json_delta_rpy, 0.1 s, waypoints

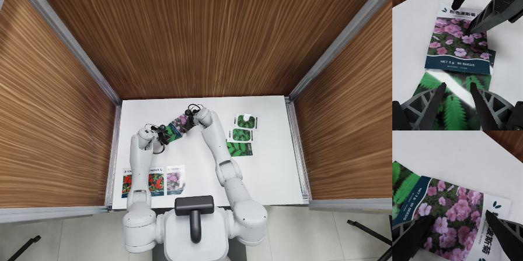R 584 32 35, 30 48 -82, 82 -57 -4, 82. L 506 142 36, 37 -44 -82, -77 -64 0, 40. Camera 76 -16 1301, 33 -1 -95, -6 -100 -1

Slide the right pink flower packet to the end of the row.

{"right": {"position": {"x": -1.4, "y": -1.3, "z": -21.0}, "rotation": {"roll": 0.1, "pitch": 0.0, "yaw": 0.0}, "grip": 1.00}, "left": {"position": {"x": 6.7, "y": 4.6, "z": -22.0}, "rotation": {"roll": -0.1, "pitch": 0.2, "yaw": 0.7}, "grip": 0.48}}
